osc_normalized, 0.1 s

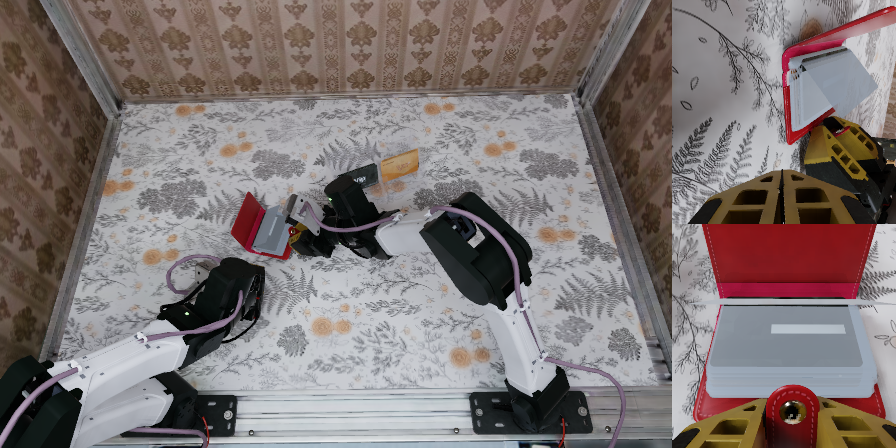R 352 110 21, 22 80 -56, 96 -27 0, 21. L 246 177 57, 74 -20 -65, 62 -18 76, 0. Camera -162 -1 947, 50 3 -86, 0 -100 -3

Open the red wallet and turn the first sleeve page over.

[-0.010, -0.012, 0.002, 0.003, 0.000, 0.091, 0.78, 0.009, -0.043, -0.002, -0.004, -0.006, 0.003, 1.00]
